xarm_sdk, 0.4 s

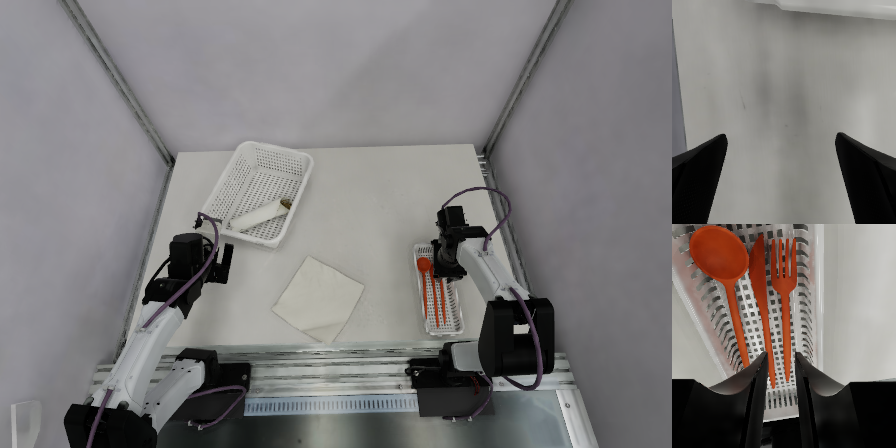R 236 -316 74, 20 -11 -97, -11 -99 9, 20. L 265 324 142, 72 15 -68, -8 -95 -29, 85. Camera -120 -27 983, 51 0 -86, -2 -100 -2
right.set_servo_cartesian([235.6, -315.7, 74.2, 174.5, -12.3, -5.1])
right.set_gripper_position(197)
left.set_servo_cartesian([265.5, 323.8, 142.0, -156.4, -42.5, -20.9])
left.set_gripper_position(850)

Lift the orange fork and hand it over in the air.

right.set_servo_cartesian([231.4, -322.1, 78.0, 176.8, -9.1, -3.4])
right.set_gripper_position(192)
left.set_servo_cartesian([265.6, 323.8, 142.2, -156.4, -42.5, -21.0])
